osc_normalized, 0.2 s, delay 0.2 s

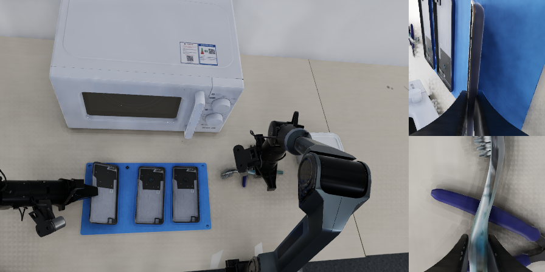R 279 -373 19, -9 -7 -99, 100 3 -9, 15. L 224 83 42, 14 -83 -54, 1 54 -84, 6. Camera -5 -10 867, 41 -22 -88, -8 -98 21

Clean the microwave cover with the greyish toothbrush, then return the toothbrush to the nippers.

[-0.008, -0.001, -0.003, -0.005, 0.001, 0.001, 0.37, 0.002, 0.010, -0.008, 0.004, 0.003, -0.003, 0.17]
